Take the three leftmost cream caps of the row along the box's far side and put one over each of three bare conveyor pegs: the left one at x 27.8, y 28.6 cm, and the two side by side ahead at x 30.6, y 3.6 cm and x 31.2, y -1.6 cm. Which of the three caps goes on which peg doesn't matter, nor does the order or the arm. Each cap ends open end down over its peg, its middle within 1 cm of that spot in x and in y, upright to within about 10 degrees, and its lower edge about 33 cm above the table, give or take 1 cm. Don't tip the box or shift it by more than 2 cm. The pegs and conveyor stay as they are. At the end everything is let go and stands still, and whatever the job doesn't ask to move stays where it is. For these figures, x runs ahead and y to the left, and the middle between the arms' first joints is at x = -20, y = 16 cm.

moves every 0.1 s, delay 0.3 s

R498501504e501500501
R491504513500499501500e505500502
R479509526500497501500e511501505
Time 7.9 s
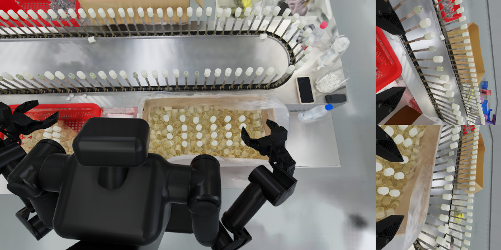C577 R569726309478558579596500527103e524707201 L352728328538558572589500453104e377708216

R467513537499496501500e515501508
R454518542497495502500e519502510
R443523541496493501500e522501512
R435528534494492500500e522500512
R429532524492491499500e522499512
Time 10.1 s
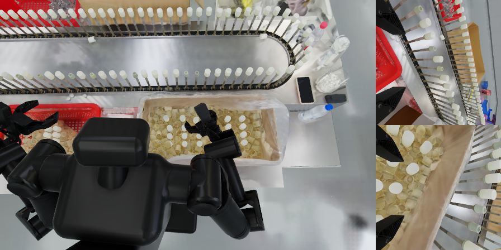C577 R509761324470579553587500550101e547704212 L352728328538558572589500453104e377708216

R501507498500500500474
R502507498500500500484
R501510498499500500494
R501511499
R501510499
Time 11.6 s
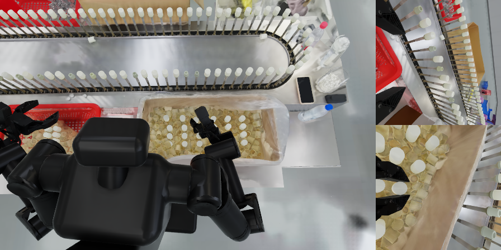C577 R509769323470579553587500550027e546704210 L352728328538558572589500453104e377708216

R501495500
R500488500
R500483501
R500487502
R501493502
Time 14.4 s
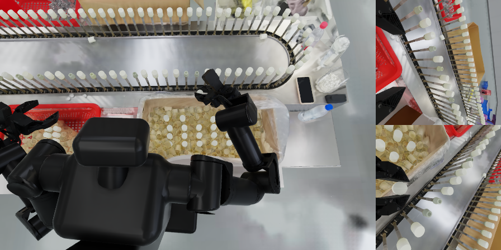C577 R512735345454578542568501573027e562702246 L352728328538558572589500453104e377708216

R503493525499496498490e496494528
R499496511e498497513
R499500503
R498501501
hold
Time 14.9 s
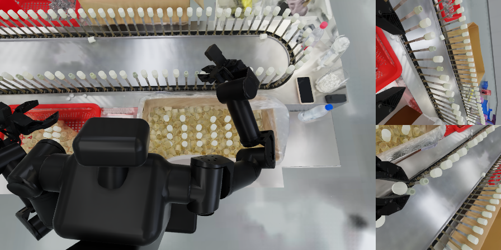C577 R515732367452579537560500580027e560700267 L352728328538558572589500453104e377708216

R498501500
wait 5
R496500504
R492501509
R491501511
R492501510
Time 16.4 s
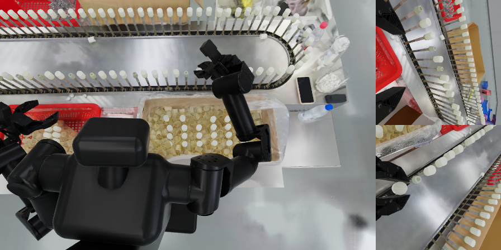C577 R511733372451579536559500581027e556700272 L352728328538558572589500453104e377708216

R498503503
R499505503
R499504501
R500504500
R501505500
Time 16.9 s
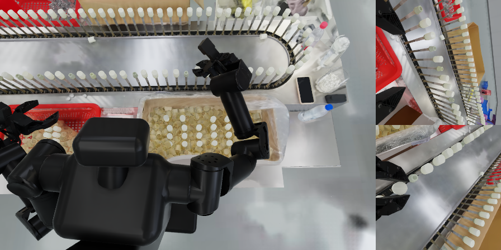C577 R509734374451579536559500580027e555700274 L352728328538558572589500453104e377708216

R501506500
R501506500
R501505500
R501505500
R501505500
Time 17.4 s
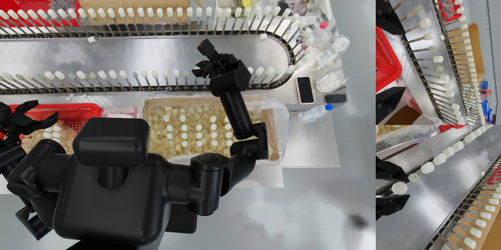C577 R509736374451579536559500581027e554701274 L352728328538558572589500453104e377708216

R501505500
R501505500
R501505500
R502504500
R502504500
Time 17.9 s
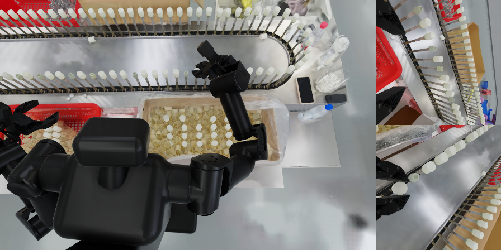C577 R509738374451579536559500581027e554702273 L352728328538558572589500453104e377708216

R502503501
R501502500
R502500500
hold
hold
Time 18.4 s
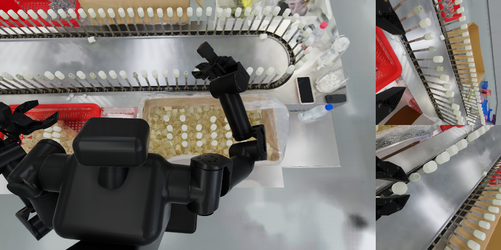C577 R509740374451579536559500581027e553702273 L352728328538558572589500453104e377708216

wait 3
R500500500500500500514
R500499500500500500513
R500493500500500500512
R500487500500500500506
R500484501
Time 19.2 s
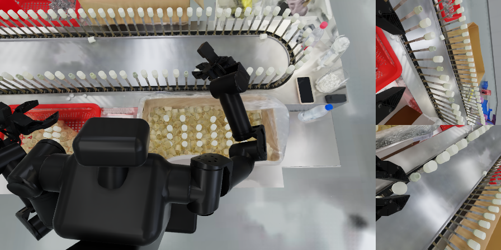C577 R509740374451579536559500580028e553702273 L352728328538558572589500453104e377708216

R500484501
R500484501
R499485501
R499491500
R499497500
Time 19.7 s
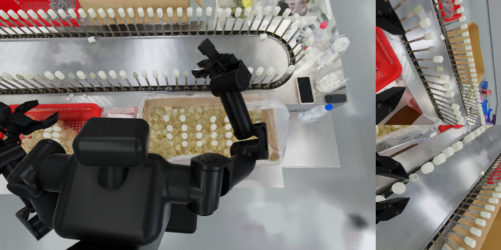C577 R509734374451579536560500580040e555701274 L352728328538558572589500453104e377708216

hold
hold
R499501496e501501496
R498505488501501501500e506502486
R496509476502503502500e512504472
R496513462501504502500e517503460
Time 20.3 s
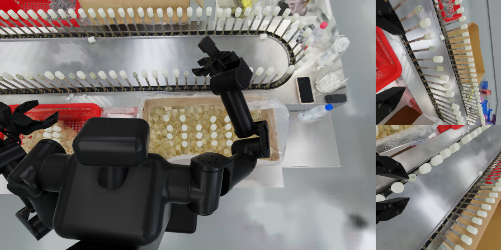C577 R509731375451579537560500580040e555699275 L352728328538558572589500453104e377708216

R492514451500503501500e519499454
R490515443e520495452
R487513439499500498500e519491453
R486512440498499497500e516488460
R487509449497498498500e513488470
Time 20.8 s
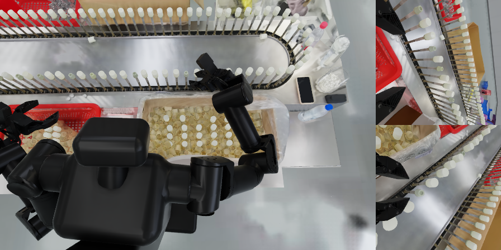C577 R506734362450577541563500578040e561700262 L352728328538558572589500453104e377708216

R492506466498499498500e508492481
R498503486e503496492
R499501496
hold
hold
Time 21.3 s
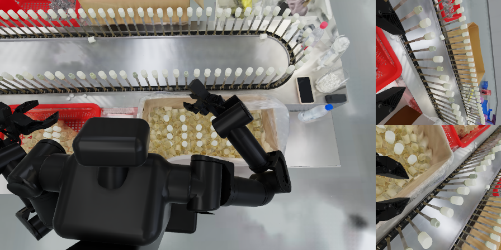C577 R500739336453579538562499578040e568695245 L352728328538558572589500453104e377708216

hold
R499506498500501501500e498502496
R493521494500505501500e491510487
R486538487499509501500e481519476
R479548477498512502500e474523467
R477548471498513502500e471520461
R481541469497512501500e474514463
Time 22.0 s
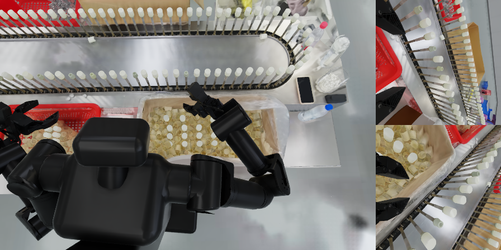C577 R499744336455579542567498575040e567697241 L352728328538558572589500453104e377708216

R485527475497508501500e482508474
R491511487499503501500e492503488
R496502496
R498500499
hold
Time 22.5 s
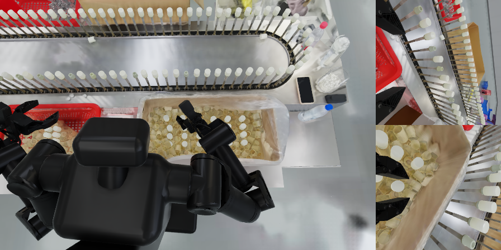C577 R492762326464580548579499561040e556704227 L352728328538558572589500453104e377708216

hold
R499504500
R499508500
R501512498
R501512498
R500511498
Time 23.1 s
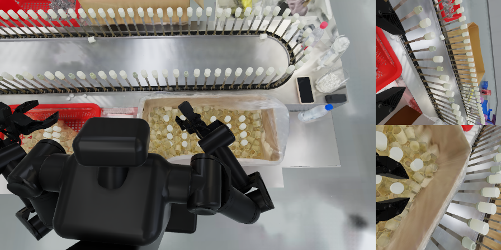C577 R491762325463579549579499561040e556704226 L352728328538558572589500453104e377708216

R499510498
R500509499
R501509499
R500508499
R500505498499500500478
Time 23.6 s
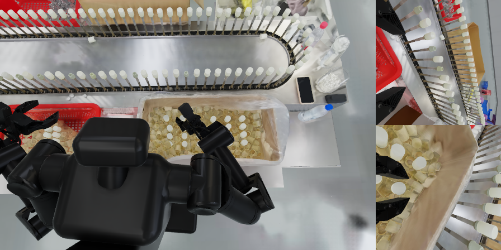C577 R491767325463579549579499561040e556704225 L352728328538558572589500453104e377708216

R500502499499500500478
R500501500500500500483
R500500500500500500492
R500500500500500500492
R500501500500500500492
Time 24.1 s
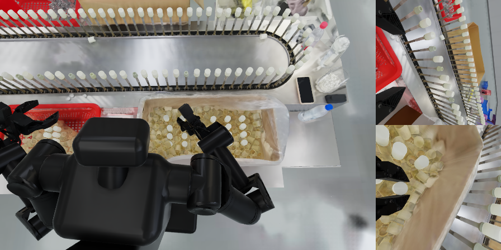C577 R492769325463579548579500561027e556704225 L352728328538558572589500453104e377708216

R499494500
R500488500
R500483502
R501487502
R500493503
R501497502
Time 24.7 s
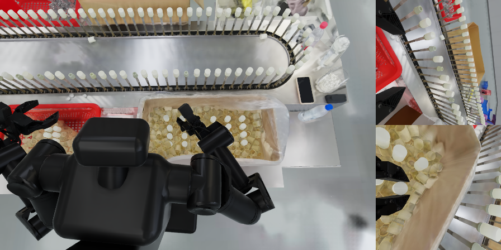C577 R491768324463580548579500561027e556704225 L352728328538558572589500453104e377708216

R500499501
R500498502
R500499501
R500498501
hold
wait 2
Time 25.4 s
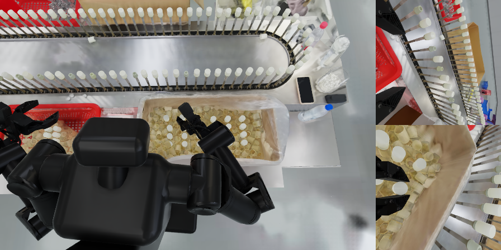C577 R492765325463579548579500561027e556704225 L352728328538558572589500453104e377708216

hold
R500495504500498500490e504500507
R501479514500494501490e511497523
R503458526501489501490e521492541
R508441533503487500490e526486552
R511436530503487498490e526479552
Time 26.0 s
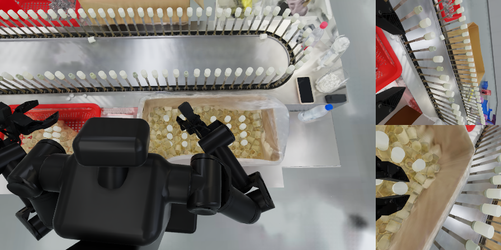C577 R491763325461580547578501563027e557703228 L352728328538558572589500453104e377708216

R512442522503489497490e522477544
R510459515503493498490e515482528
R506480508502497499490e507491512
R503495503
hold
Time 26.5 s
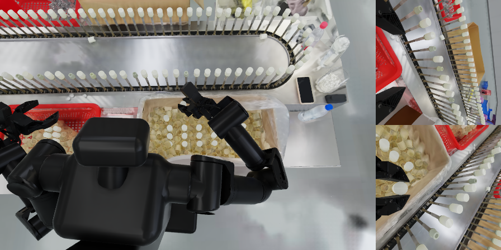C577 R493738334452579538564501577027e567697248 L352728328538558572589500453104e377708216

hold
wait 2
R501500508e499500506
R504499527500500501490e498500519
R507496549500499502490e496498534
R512493564e494493545
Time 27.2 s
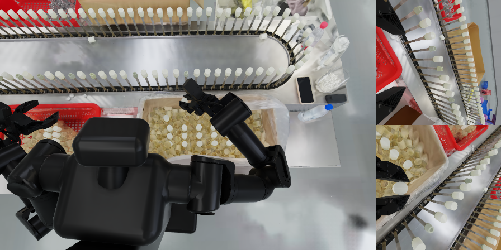C577 R494735336452579538562500578027e568695252 L352728328538558572589500453104e377708216

R515490566501498500490e494489548
R515489557501498498490e495486542
R510492537e496489529
R503495516e498495513
R500499503
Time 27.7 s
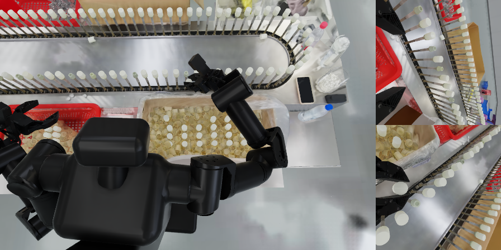C577 R500733361451579537560501580027e567692267 L352728328538558572589500453104e377708216

hold
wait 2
R495501504
R491502509
R490501511
R491501510
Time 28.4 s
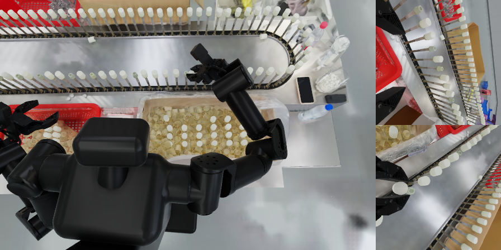C577 R502732368451579537560500580027e566690273 L352728328538558572589500453104e377708216

R493501509
R494501506
R495501505
R495502506
R497503505
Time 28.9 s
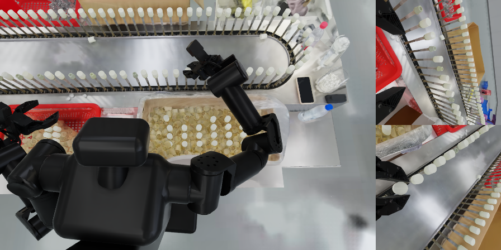C577 R498732372451579537560500580027e563690278 L352728328538558572589500453104e377708216

R498504503
R498505502
R498504502
R499505501e502497501
R500505500e503497500
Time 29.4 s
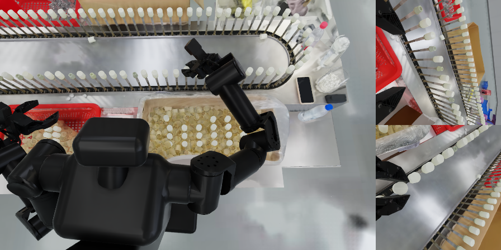C577 R497734374451579537560500580027e561691280 L352728328538558572589500453104e377708216

R503505500
R502504501
R501506500
R501507499
R501507499
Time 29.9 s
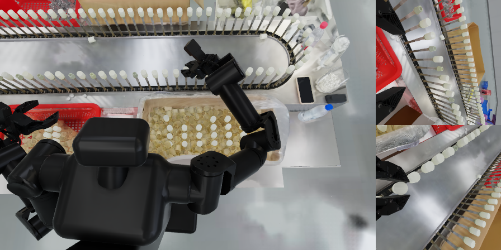C577 R496735374451579537560500580027e561690280 L352728328538558572589500453104e377708216

R501506500
R501506500
R500506500
R500506499
R500506499
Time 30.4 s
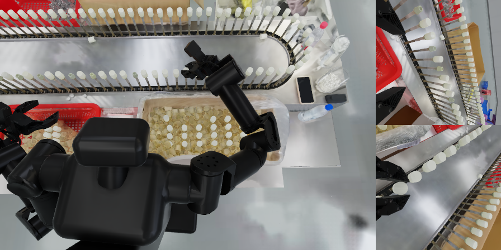C577 R496737374451579537560500580027e561691279 L352728328538558572589500453104e377708216

R500505500
R500503500
hold
hold
hold
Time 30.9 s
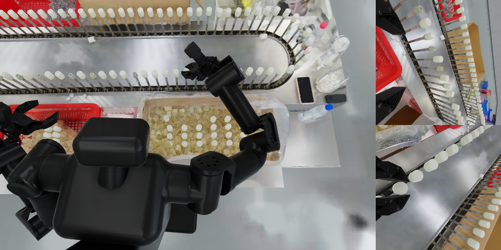C577 R496739374451579537560500580027e561692279 L352728328538558572589500453104e377708216

R499500500500500500514
R500500499500500500513
R500494499500500500512
R500488500500500500506
R501482502
R501481502
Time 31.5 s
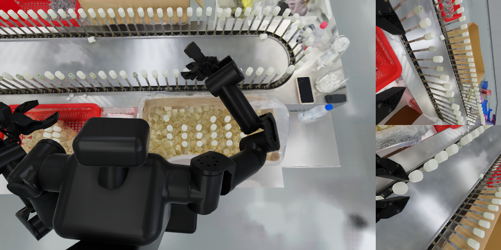C577 R496740374451579536560500580036e561691279 L352728328538558572589500453104e377708216

R501481502
R501482502
R502488502
R502494501
R501498500
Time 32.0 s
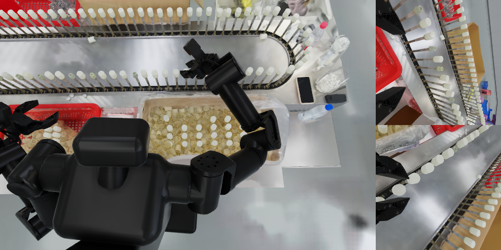C577 R496734374451579536560500580040e561690280 L352728328538558572589500453104e377708216

R501498501
R501498501
R501498501
R501498501
hold
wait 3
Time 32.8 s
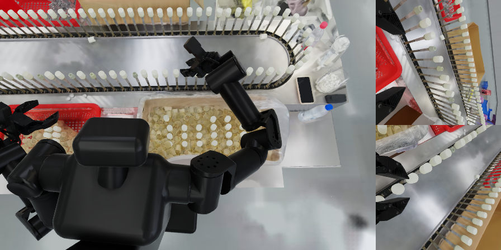C577 R496731374451579537560500580040e562689281 L352728328538558572589500453104e377708216

R498501498e501499500
R491503491501498499500e503498498
R483505483502496498500e505498495
R473509472502494499500e507498492
R468512462501494499500e509498489
R466514452501493499500e510497487
R466513446500493500500e510497486
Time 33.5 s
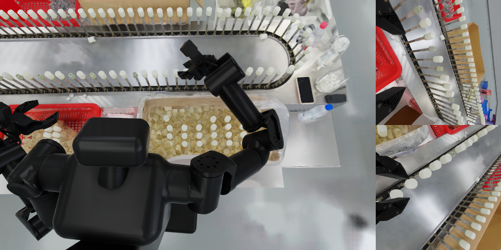C577 R491731370451579537558498582040e563688280 L352728328538558572589500453104e377708216

R469514442499494500500e510496487
R473512443498494500500e509496488
R478510447497495500500e507496490
R484507458498497500500e505497492
R491505473e503498495
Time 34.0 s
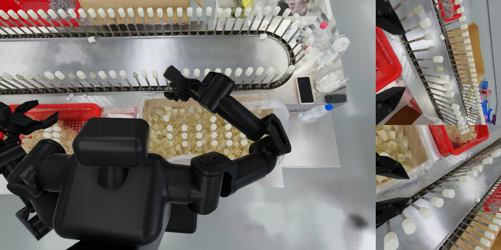C577 R476737346447578532549497587040e568686274 L352728328538558572589500453104e377708216

R496503487e501500498
R499502496
R499501498
R499501498
R499501498
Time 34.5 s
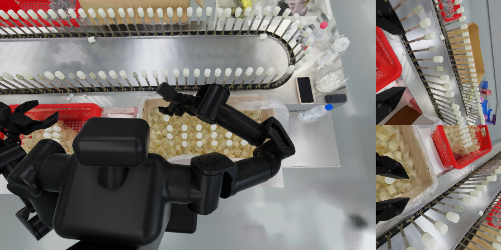C577 R470739332446579529546499589040e570685271 L352728328538558572589500453104e377708216

R499501498
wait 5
R499505500499501500500e499502499
R498518499500505501500e497509492
R496534495500510501500e496517482
R497548484498514501500e494521475
R498550478497515501500e494521472
R501545476497513500500e494517473
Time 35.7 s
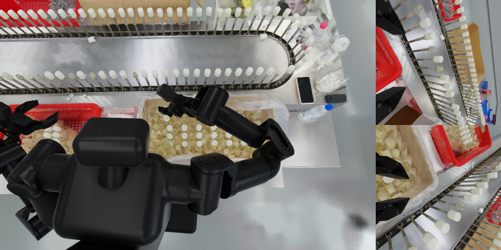C577 R470741333447578532549498587040e570686270 L352728328538558572589500453104e377708216

R501530480497509499500e496511482
R500514488498504500500e498505492
R498503497
hold
hold
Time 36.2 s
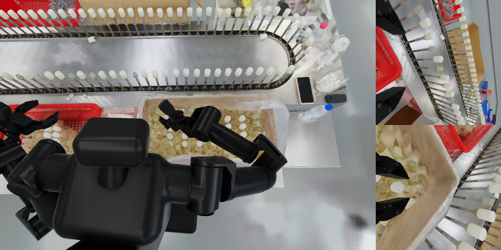C577 R470761325456579542568499574040e568694258 L352728328538558572589500453104e377708216

hold
R501505500
R501510499
R501508498
R500508498
R500508500
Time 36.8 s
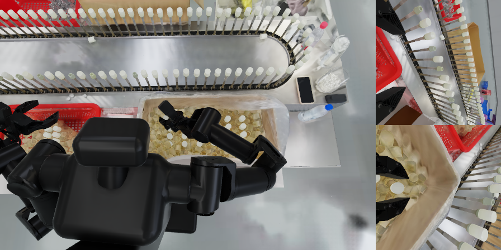C577 R470763325455579542568499573040e568695257 L352728328538558572589500453104e377708216

R500510499
R499509499
R499508500
R499507499
R499506500
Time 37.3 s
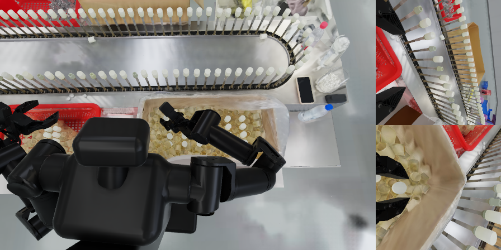C577 R471767325456579542568499573040e567695256 L352728328538558572589500453104e377708216

R499503499499500500478
R499501500500500500478
R499499501500500500483
R499499501500500500491
R500499501500500500491
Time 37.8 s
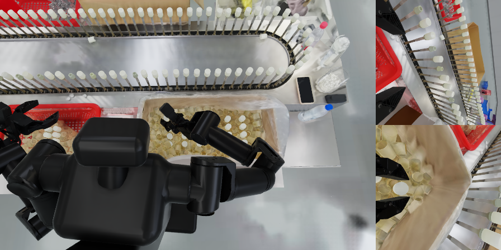C577 R470770324455579541568500573036e567696256 L352728328538558572589500453104e377708216

R500499502501500500491
R500493502
R500488501
R501484502
R502487503
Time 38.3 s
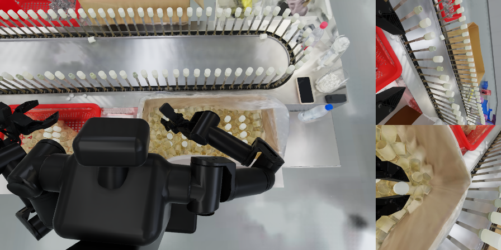C577 R470770325456579541568500573028e567696256 L352728328538558572589500453104e377708216

R501493502
R501498502
hold
hold
R498492507500498500490e499499507
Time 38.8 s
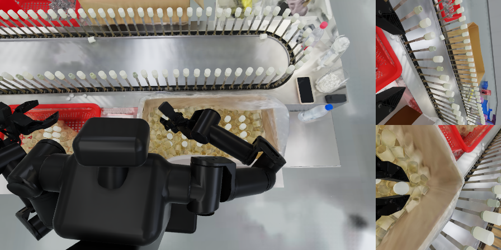C577 R470765324455579541568500573028e567695257 L352728328538558572589500453104e377708216

R491471519500492501490e496498523
R483445532501486502490e492494541
R482427536503483501490e490488551
R486427528504484500490e490484549
R492446518504489499490e493486534
R497474510503495499490e496493516
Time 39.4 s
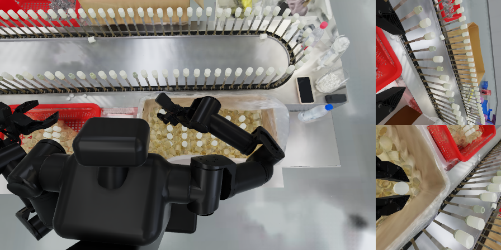C577 R466753329449580532557503582027e565694266 L352728328538558572589500453104e377708216

R498492503
hold
hold
hold
hold
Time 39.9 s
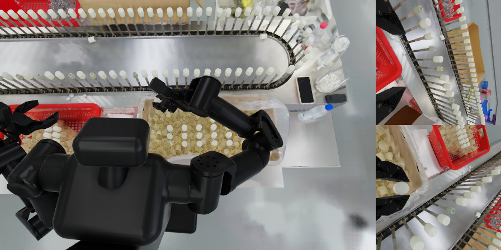C577 R463736335446580528545500589027e563690279 L352728328538558572589500453104e377708216

R497499506500500501490e497501503
R489498519500501502490e489502513
R478497536499502502490e478501527
R468496547499501502490e467498539
R462494553e461494544
R460494550500498500490e458488543
R462493543501497498490e460484539
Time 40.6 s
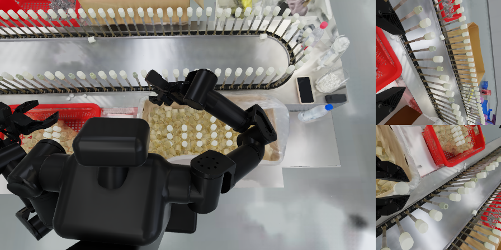C577 R459735342445579528547501588027e558690284 L352728328538558572589500453104e377708216

R470494534501498497490e466484530
R481495521e478488519
R493498509e491495507
R499501502
hold
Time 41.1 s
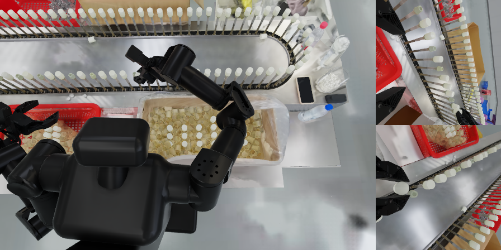C577 R440732365445579527544500590027e539685303 L352728328538558572589500453104e377708216

hold
R501502500
R501502500
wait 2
R496502504
R493503508
R491502509
R492501509
R492500508e496490507
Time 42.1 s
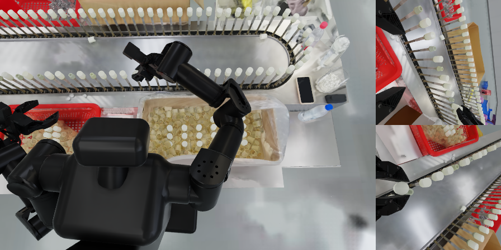C577 R439732368446579527545500590027e536684305 L352728328538558572589500453104e377708216

R494500505e499490506
R497500507
R497502507
R497501504
R498502502
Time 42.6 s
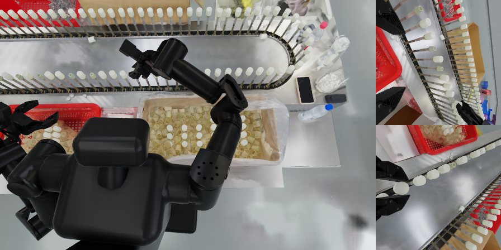C577 R435733371445579527544501590027e533681308 L352728328538558572589500453104e377708216

R498503502
R498503501
R499503500
R499504500e502496502
R499505500e502496501
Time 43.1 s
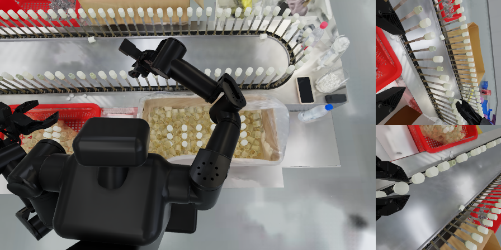C577 R434735373446579527544500590028e532681309 L352728328538558572589500453104e377708216

R503505503
R503504502
R501505501
R501505501
R501505500
